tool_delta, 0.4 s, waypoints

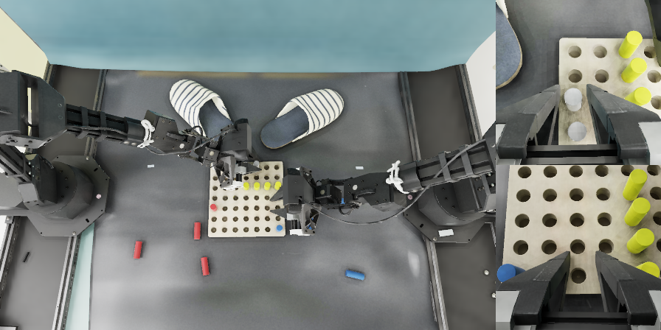R 57 754 134, -71 70 1, 1 0 100, 21. L 11 745 237, 74 67 -1, 1 -2 -100, 22. Camera 783, -1 95 30, 100 1 0

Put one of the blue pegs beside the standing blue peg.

R512478455507496508501 L508516455501508500501
